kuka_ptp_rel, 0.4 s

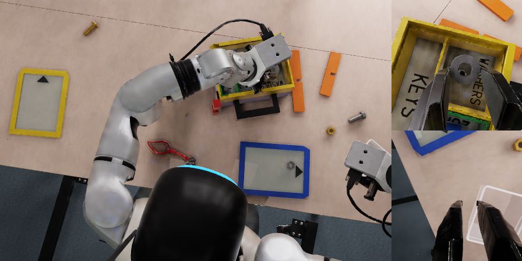R joints -65 -105 74 1 34 1 69, 215 -287 99, 3 26 -97, 99 -16 -1, 15. L joints -88 22 -68 33 -82 49 7, 377 -56 83, 43 -48 -76, -74 -67 2, 29. Camera 56 7 920, 17 6 -98, 30 -95 0

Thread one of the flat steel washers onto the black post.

R: GRIP(15.0)
L: PTP_REL {A1 1.40, A2 -0.43, A3 -0.89, A4 0.61, A5 1.06, A6 -1.77, A7 -0.57}
L: GRIP(0.0)
